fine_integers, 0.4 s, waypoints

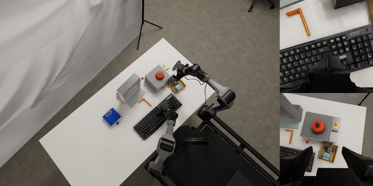R 378 -294 217, 41 6 -91, 16 -99 1, 82. L 254 -57 45, 34 -10 -93, -30 -95 -1, 0. Camera 189 252 1434, 21 -19 -96, -68 -73 -1
37804,-29389,21738,-30345,-2415,-6647,8249,25395,-5675,4484,30055,-4608,5588,0

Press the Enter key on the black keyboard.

37801,-29393,21758,-30344,-2415,-6677,8290,25312,-5579,2940,30023,-4678,5470,0
